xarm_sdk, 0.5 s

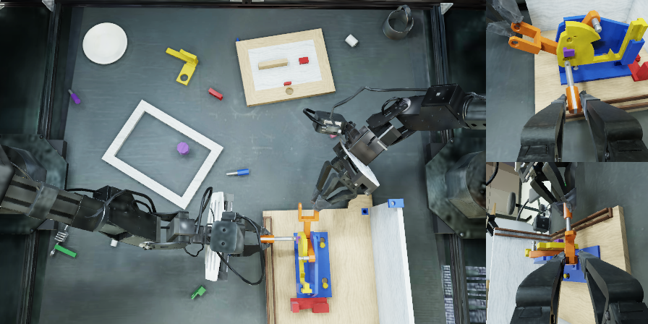R -43 -130 118, -62 67 -42, 57 2 -82, 13. L -107 -35 79, -6 -89 -45, -100 6 0, 13. Camera -122 3 857, 20 0 -98, 1 -100 0
right.set_servo_cartesian([-42.7, -130.0, 118.4, -116.9, -23.2, 54.1])
right.set_gripper_position(178)
left.set_servo_cartesian([-107.1, -35.2, 79.4, 179.8, -63.0, -93.3])
left.set_gripper_position(184)

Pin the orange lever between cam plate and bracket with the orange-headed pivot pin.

right.set_servo_cartesian([-41.1, -128.0, 120.3, -116.5, -23.4, 53.4])
right.set_gripper_position(97)
left.set_servo_cartesian([-106.9, -43.6, 80.2, 179.9, -62.9, -93.5])
left.set_gripper_position(98)
